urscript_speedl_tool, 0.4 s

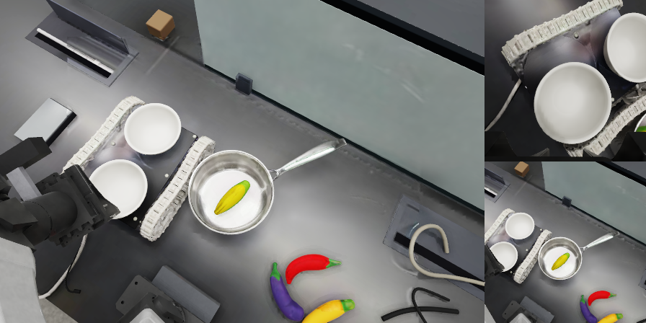R -231 521 69, 4 90 42, 86 -25 45, 40. Camera 668, 2 95 32, 100 -2 0

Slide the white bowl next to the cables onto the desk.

speedl(in_tool([0.015, -0.035, -0.010, 0.03, 0.06, -0.21]), a=5)
rq_move(120)
